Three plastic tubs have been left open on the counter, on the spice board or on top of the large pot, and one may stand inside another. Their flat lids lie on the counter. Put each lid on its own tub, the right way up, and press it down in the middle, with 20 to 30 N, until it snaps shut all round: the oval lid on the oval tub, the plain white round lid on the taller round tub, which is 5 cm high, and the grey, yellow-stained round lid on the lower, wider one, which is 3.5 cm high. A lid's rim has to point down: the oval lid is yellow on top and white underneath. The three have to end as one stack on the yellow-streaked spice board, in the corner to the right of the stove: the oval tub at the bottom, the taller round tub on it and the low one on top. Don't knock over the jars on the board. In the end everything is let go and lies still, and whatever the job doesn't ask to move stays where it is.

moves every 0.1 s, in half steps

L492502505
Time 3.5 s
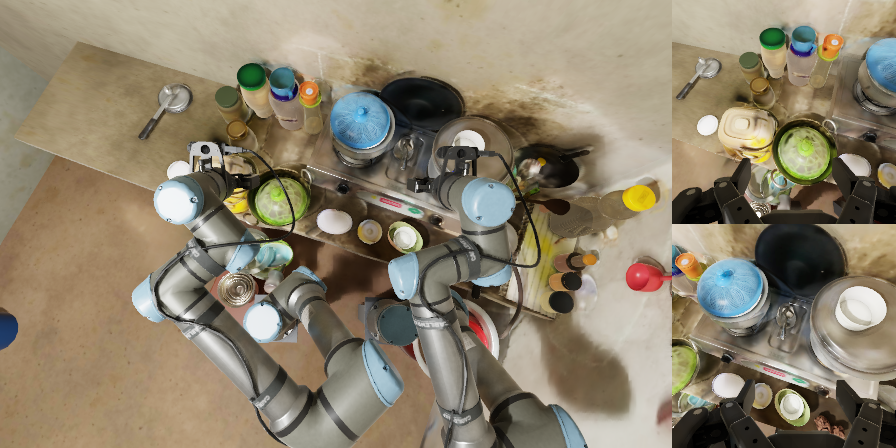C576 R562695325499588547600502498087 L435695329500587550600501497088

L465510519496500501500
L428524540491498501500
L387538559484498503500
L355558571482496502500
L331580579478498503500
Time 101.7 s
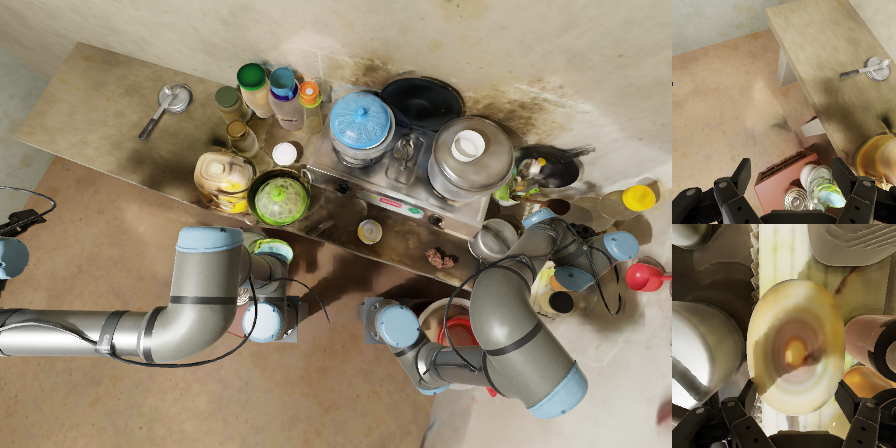C576 R678777282500600500592500461085 L307700293482592535571488570088

R500502500500500500514
hold
R500500500
hold
R498498495
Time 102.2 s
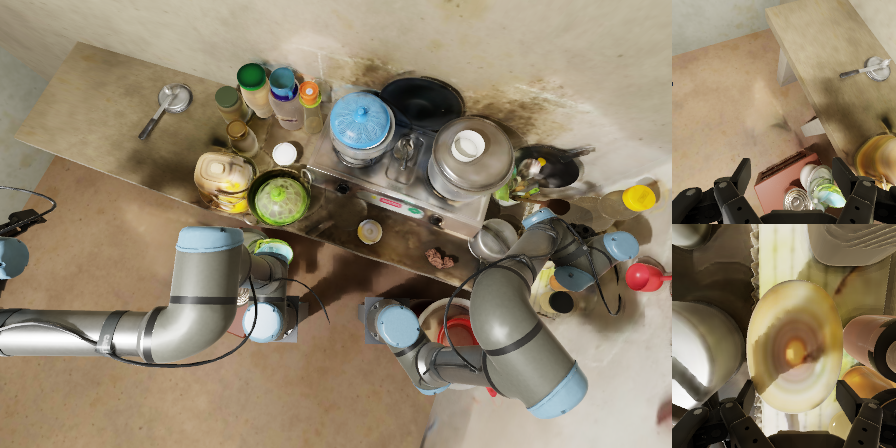C576 R678777282500600500592500461087 L307700293482592535571488570088

R495494492
R496490492
R499488496
R503478499505500498500
R502468501513500494500
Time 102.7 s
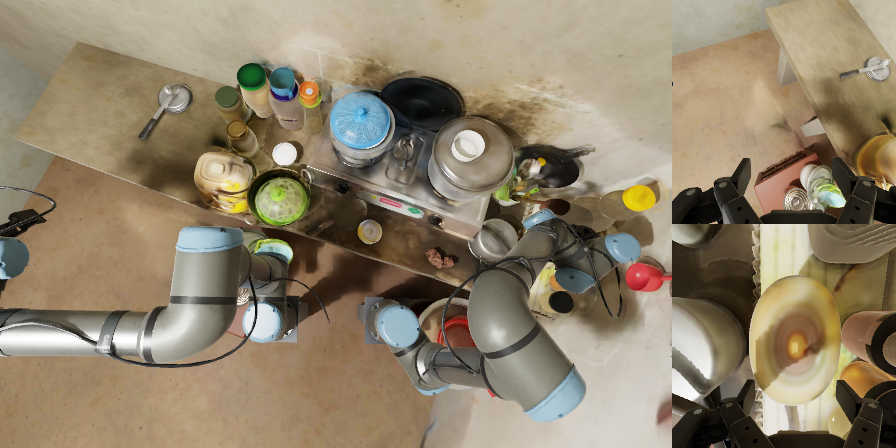C576 R677775281500600501592500461087 L307700293482592535571488570088

R501464503520500490500
R499468502523500489500
R506470513526500488460
R510470525528500487460
R514472533530500487460
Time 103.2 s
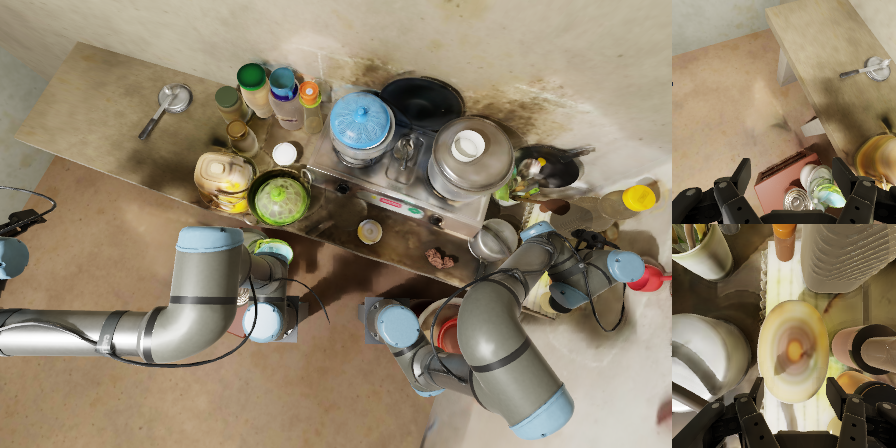C576 R678768283508598519592500461070 L307700293482592535571488570088

R514472533530500487460
R508482520520500492460
R504490508508500496460
R501498498500500500470
R501498498500500500485
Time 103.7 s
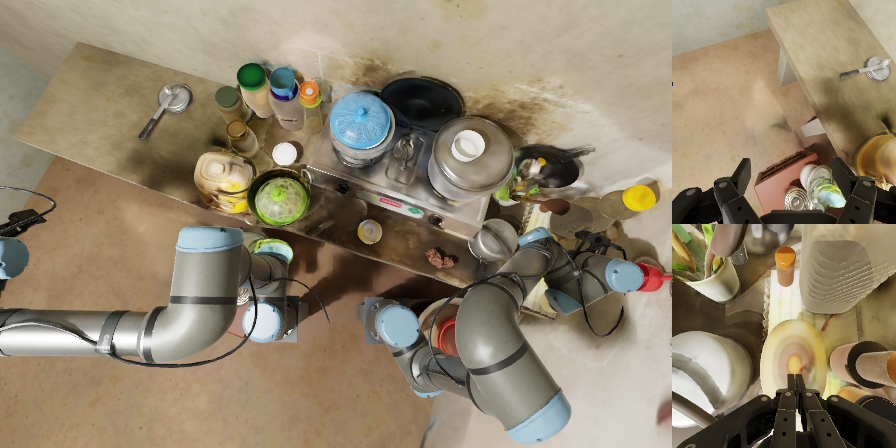C576 R680765287513594531592500461002 L307700293482592535571488570088

hold
hold
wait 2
R506510513
R514532537
R519544547
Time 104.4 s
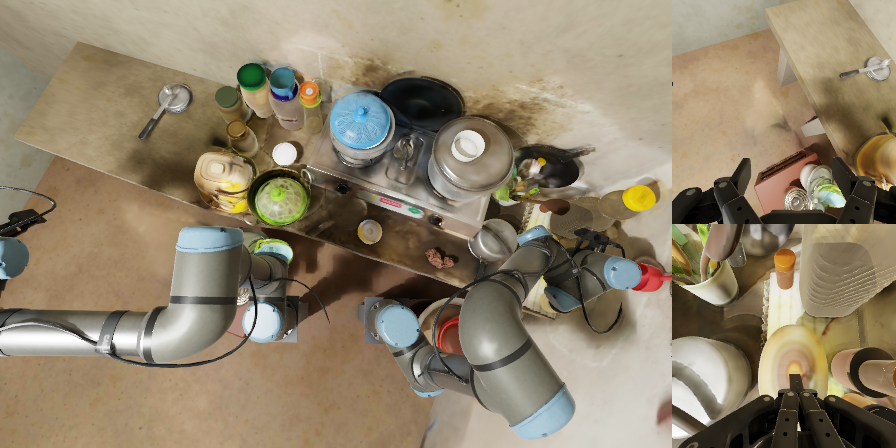C576 R681768291513594532592500461000 L307700293482592535571488570088

R512530532
R505510510
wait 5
R500502500
R500504500
R500506500
R500506500
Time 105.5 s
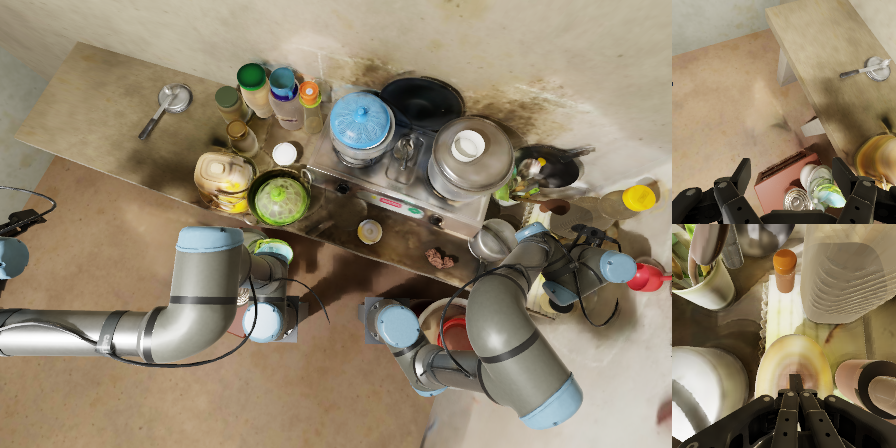C576 R682771293513594532592500461000 L307700293482592535571488570088

R498506499
R498506499
R498506499
R498508499
R498508499
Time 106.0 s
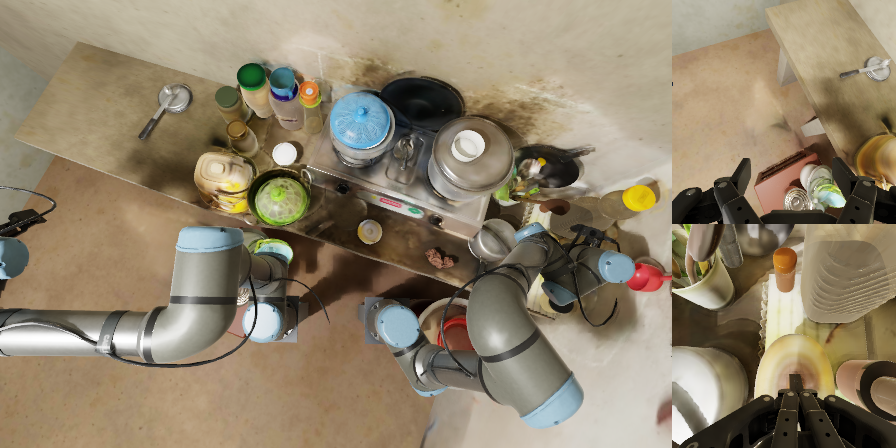C576 R682772294513594532592500461000 L307700293482592535571488570088

R498508499
R499506497
R499506497
R497506497
R497506497
R497508497
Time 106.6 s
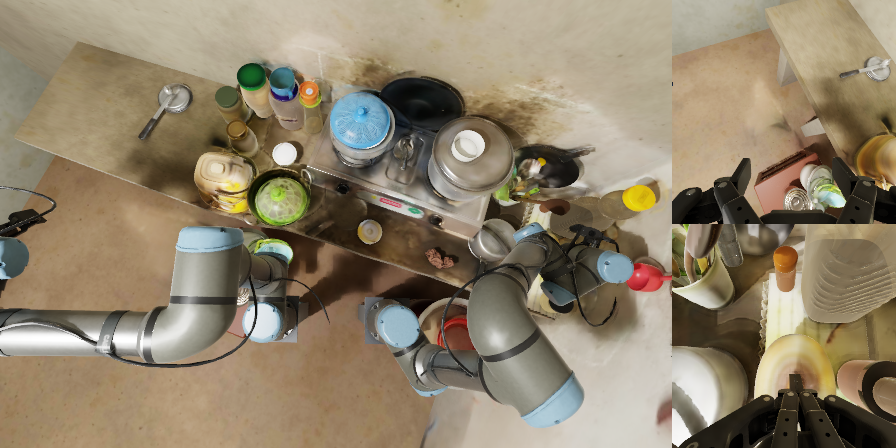C576 R682773294513594532592500461000 L307700293482592535571488570088

R499506497
R499506497
R499504497
R499504497
R499504497
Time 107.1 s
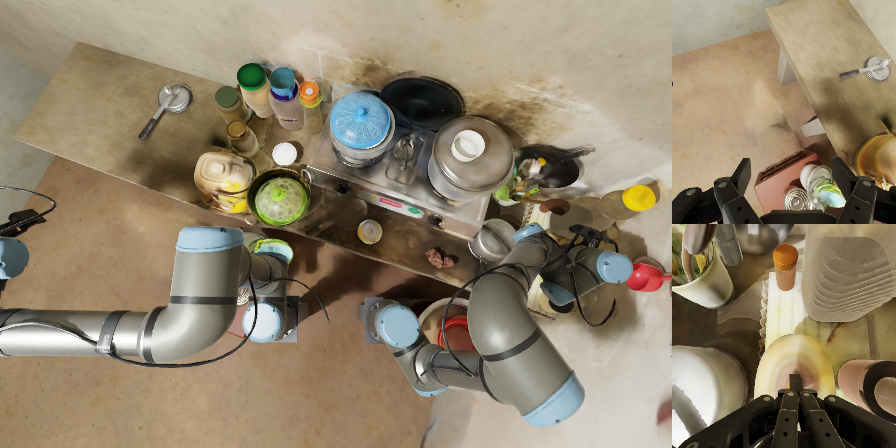C576 R682773293513594532592500461000 L307700293482592535571488570088

R498504499
hold
R498502499
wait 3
R498502499
R498504499
R498504499
R498504499
R500500500
hold
hold
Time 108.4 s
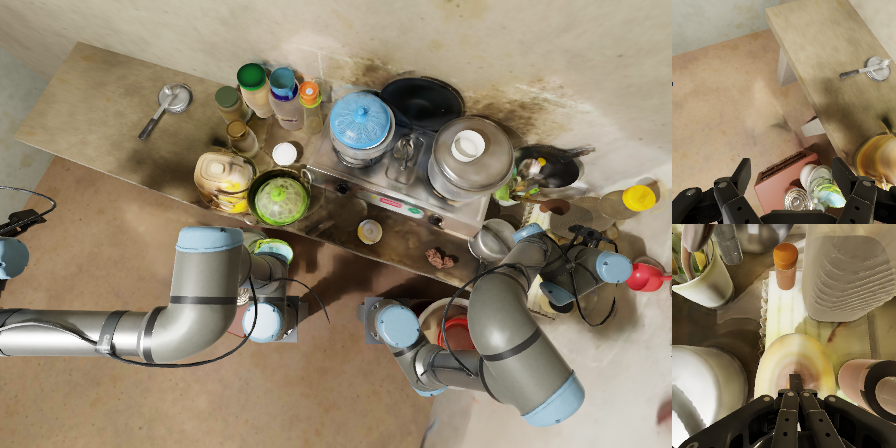C576 R682774293513594532592500461000 L307700293482592535571488570088

hold
hold
R497484501
R496468501
R469446508496496501518
R446438514494492500518
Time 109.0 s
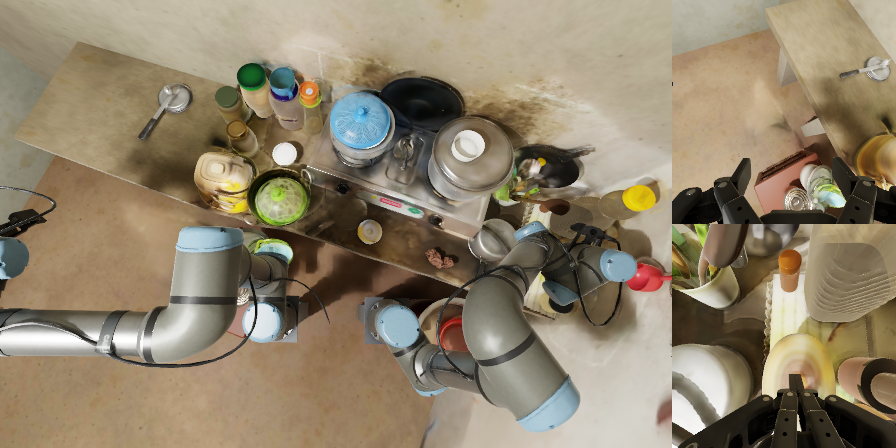C576 R679768294512595530593500462007 L307700293482592535571488570088

R417426523491490501537
R406424524489490502525
R399420527489490502540
R398422525489488502530
R398422525489488502540
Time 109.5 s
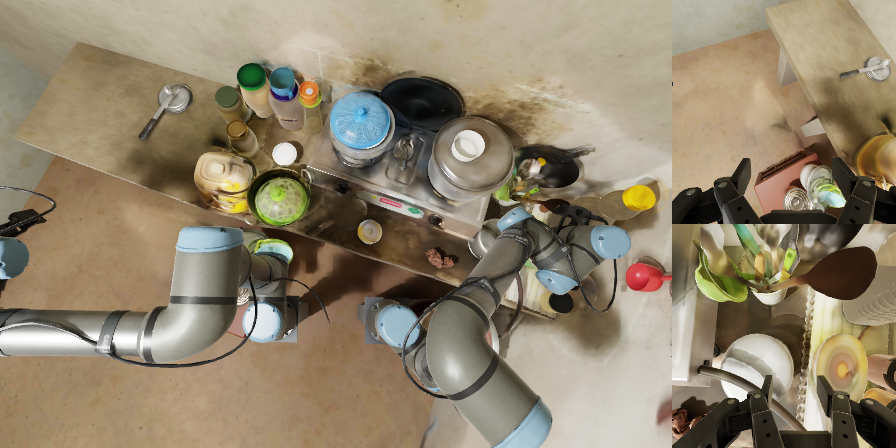C576 R657751299508597522596499470056 L307700293482592535571488570088

R398422525486488503528
R399422527489490502527
R397422526489490502515
R395424526489488502507
R397422526489488502500
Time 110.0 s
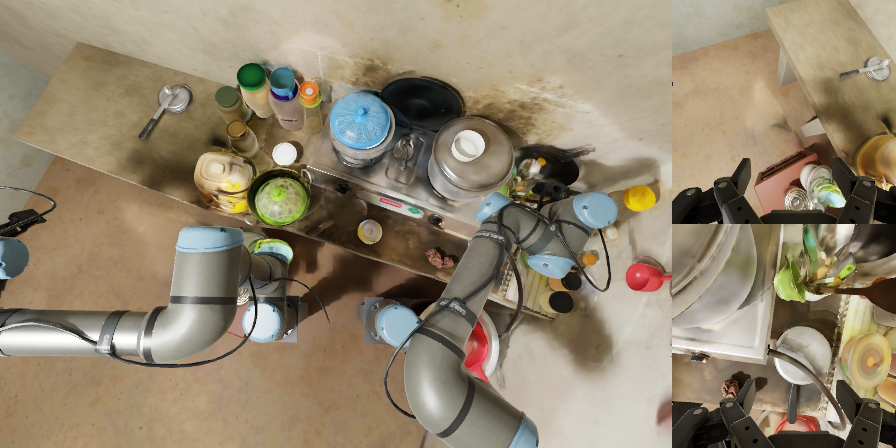C576 R635736304504599513598499478087 L307700293482592535571488570088

R397424526489488502500
R397422526489490502500
R395424526489488502500
R395424526489488502500
R413438522490490503500
